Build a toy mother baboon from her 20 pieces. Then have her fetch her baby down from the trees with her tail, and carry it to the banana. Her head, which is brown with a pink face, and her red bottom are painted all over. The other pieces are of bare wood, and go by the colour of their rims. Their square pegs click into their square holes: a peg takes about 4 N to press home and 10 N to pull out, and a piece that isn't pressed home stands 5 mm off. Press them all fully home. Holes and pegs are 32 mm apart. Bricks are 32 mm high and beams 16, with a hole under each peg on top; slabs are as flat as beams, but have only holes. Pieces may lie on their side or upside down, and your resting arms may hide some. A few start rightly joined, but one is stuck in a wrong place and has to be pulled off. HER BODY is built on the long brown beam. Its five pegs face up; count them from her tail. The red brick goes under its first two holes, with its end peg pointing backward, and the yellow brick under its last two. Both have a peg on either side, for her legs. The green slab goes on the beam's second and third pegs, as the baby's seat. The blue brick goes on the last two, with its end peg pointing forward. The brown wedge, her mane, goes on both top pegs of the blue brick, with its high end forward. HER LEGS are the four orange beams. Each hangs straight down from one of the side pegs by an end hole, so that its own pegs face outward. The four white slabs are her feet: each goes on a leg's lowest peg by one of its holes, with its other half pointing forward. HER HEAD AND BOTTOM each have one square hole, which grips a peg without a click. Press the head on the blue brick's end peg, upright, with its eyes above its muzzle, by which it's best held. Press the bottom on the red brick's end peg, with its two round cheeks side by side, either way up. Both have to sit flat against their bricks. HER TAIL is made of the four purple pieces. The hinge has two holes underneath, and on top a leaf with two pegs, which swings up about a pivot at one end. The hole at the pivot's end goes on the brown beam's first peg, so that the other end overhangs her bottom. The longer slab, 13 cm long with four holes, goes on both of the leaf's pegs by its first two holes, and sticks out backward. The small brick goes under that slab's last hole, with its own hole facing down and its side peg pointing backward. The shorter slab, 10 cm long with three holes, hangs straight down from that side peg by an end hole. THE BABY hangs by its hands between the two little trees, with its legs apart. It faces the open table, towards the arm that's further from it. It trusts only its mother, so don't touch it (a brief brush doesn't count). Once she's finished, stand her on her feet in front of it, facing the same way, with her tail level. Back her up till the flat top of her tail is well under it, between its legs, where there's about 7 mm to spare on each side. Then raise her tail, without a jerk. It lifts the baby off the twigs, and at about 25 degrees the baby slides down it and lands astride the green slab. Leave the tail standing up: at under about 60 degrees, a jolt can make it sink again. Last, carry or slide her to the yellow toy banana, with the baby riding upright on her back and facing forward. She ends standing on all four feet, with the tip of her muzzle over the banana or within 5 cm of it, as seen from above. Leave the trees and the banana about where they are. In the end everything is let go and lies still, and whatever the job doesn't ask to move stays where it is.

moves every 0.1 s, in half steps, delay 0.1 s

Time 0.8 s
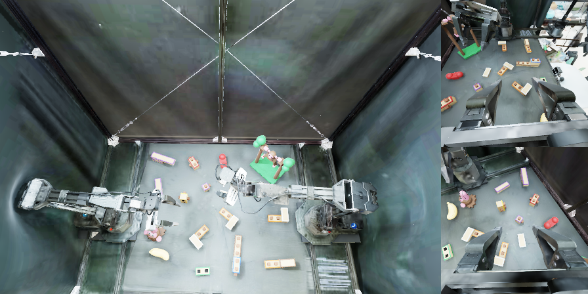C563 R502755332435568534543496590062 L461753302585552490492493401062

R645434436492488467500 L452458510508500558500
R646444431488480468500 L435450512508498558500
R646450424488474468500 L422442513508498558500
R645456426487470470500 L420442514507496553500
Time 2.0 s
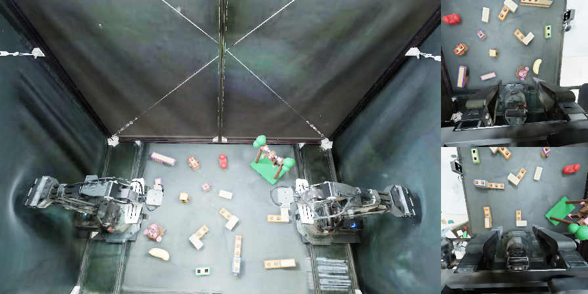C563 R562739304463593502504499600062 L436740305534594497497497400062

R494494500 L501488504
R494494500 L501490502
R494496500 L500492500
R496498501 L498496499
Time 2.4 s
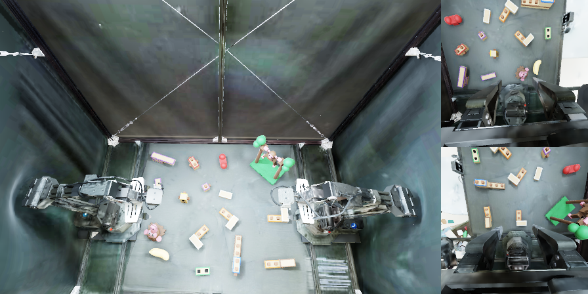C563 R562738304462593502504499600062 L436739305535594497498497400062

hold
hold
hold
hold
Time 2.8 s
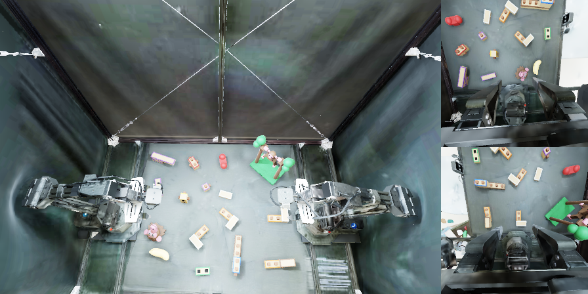C563 R561738304463593502504499600060 L436739305535593496498497400062

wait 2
R498512493501504496489
R495524486502506494489
R493554469504510491494
R495580457508516486500
R499600442515516489500
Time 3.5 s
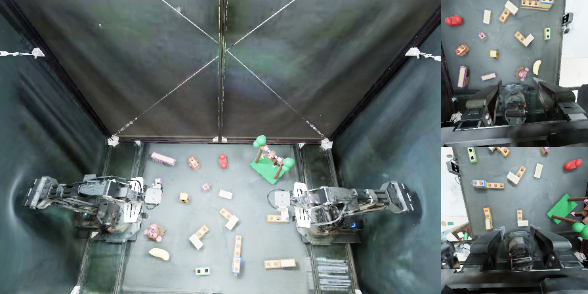C563 R560745300467594506511497599052 L436739305535593496498497400062

R503614435522516493500
R510614428526508505500
R516610430528504513500
R524602430523498523500
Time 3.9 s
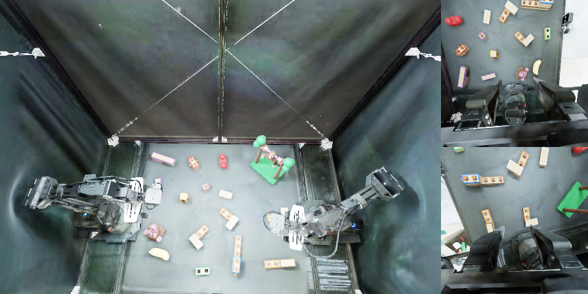C563 R561764286468592521521486597052 L436739305535593496498497400062

R528594431519492530500
R534586432511484536500
R540582432506478541500
R548576434495472542500
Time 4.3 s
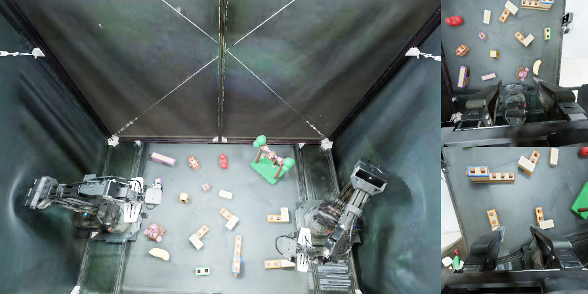C563 R567779272449582524520485597052 L436739305535593496498497400062

R554572436489466541500
R547566448485466533500
R538564458485466525500
R521554476490474516500
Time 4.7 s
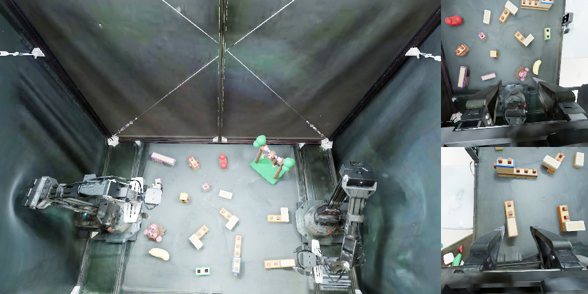C563 R577792260429571502503499600052 L436739305535593496498497400062

R507546489495482511500
R498532501498492506500
R496520507501496504500
R495510511
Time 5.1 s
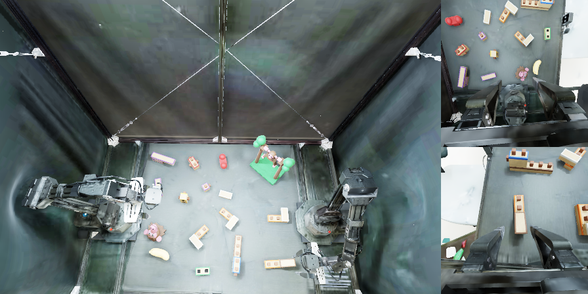C563 R578797257428569497497502600052 L436739305535593496498497400062

R495506513
R496506514
R496504514
R496504514
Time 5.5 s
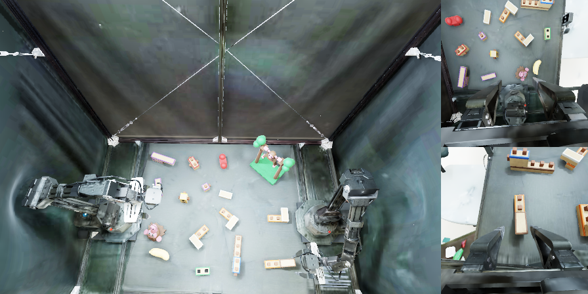C563 R577797258428569497497502600052 L436739305535593496498497400062

R497502510
R498500506
hold
hold
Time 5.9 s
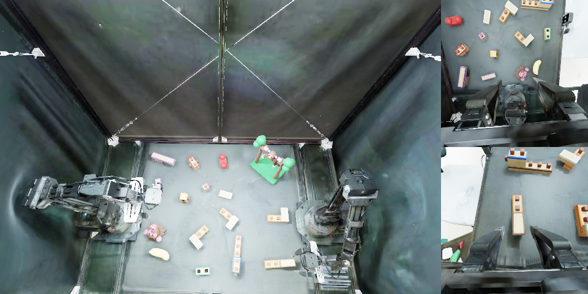C563 R577797259427568497497501600052 L436739305535593496498497400062

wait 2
R492514500
R482528499
R475540502
R472542505
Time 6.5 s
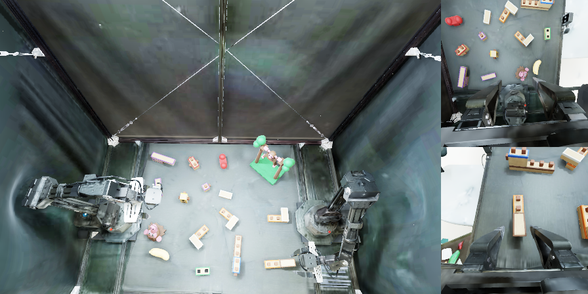C563 R575801259427568496497502600052 L436739305535593496498497400062

R475540502
R479536503504502499500
R483526504
R488518505
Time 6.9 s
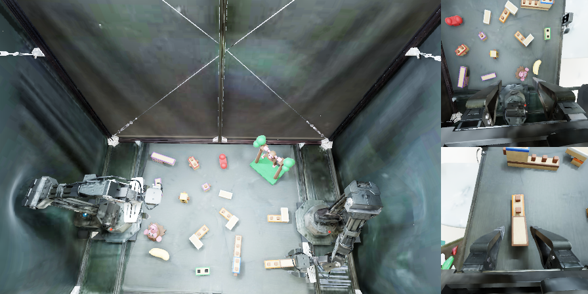C563 R571807259427568497497501600052 L436739305535593496498497400062

R493510504
R495506503
R497504503
R498504506
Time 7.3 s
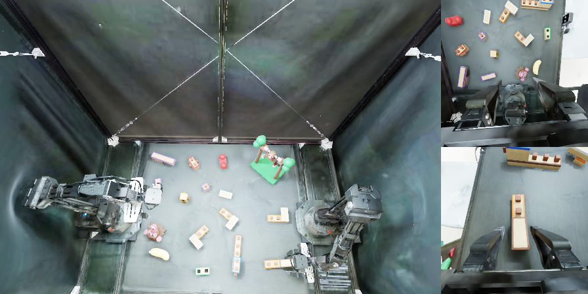C563 R570808258427568497497500600052 L436739305535593496498497400062

R497502503
R497502503
R499502504
hold
hold
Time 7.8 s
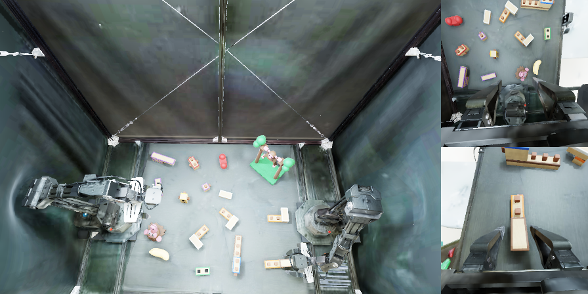C563 R570808259427568498498500600052 L436739305535593496498497400062

hold
R500500500500500500460
R500500500500500500460
R500500500500500500461
R500500500500500500469
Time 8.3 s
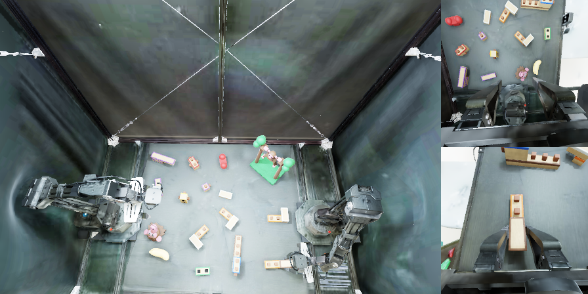C563 R570808259427568498498500600031 L436739305535593496498497400062

R500500500500500500469
R500500500500500500469
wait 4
R500496500
R500490500
R497470497
R494452492497502503490
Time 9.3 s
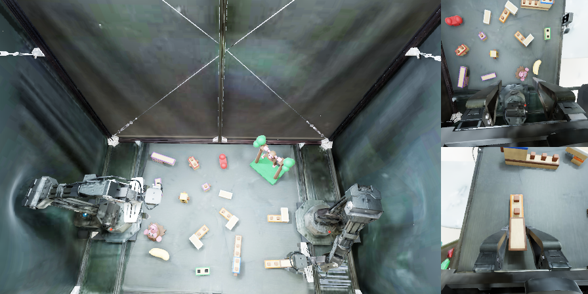C563 R570806260427568499498499600031 L436739305535593496498497400062

R482420489495508505490
R473398485494512507490
R463376490495520505490
R459364500495524503490
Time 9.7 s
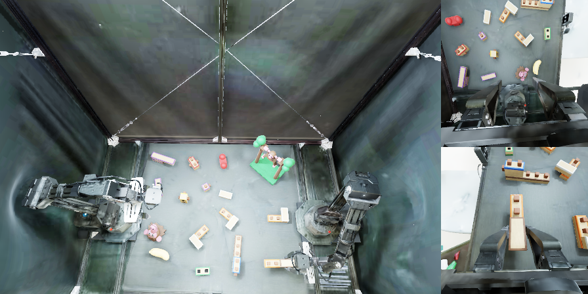C563 R565789259425566505505498600031 L436739305535593496498497400062

R462384513504522493490
R470406521513518483490
R480450520521504466490
R490482516527494453490
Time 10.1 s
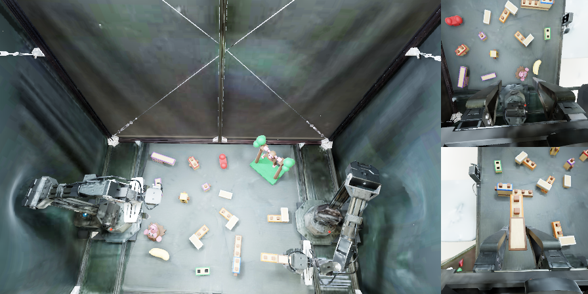C563 R561777264433572518511486598031 L436739305535593496498497400062

R492506506525482444490
R492518500520476439490
R488520489508470438490
R482516481499468440490
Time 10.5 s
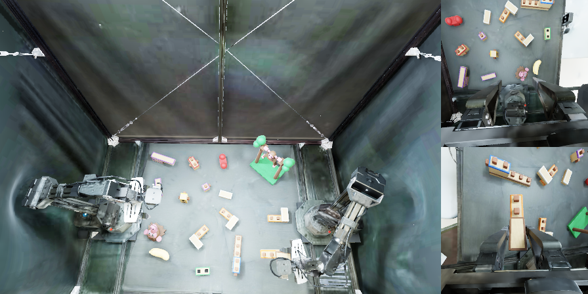C563 R561782267461589524486468594031 L436739305535593496498497400062

R476512473487464445490
R467506469480462451490
R455498466467460460490
R445492465461458467490
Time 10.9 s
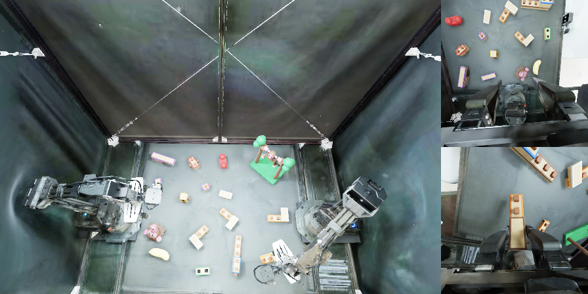C563 R558785264490599512454485587031 L436739305535593496498497400062

R430486465452458477490
R420482467448458484490
R406474473443460498490
R396468479440460507490
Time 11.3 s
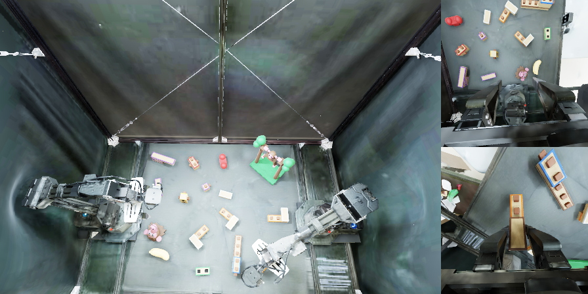C563 R547785260506598483430516570031 L436739305535593496498497400062

R382458492439462521490
R373454502438464531490
R367458519442472541490
R364462531446478548490
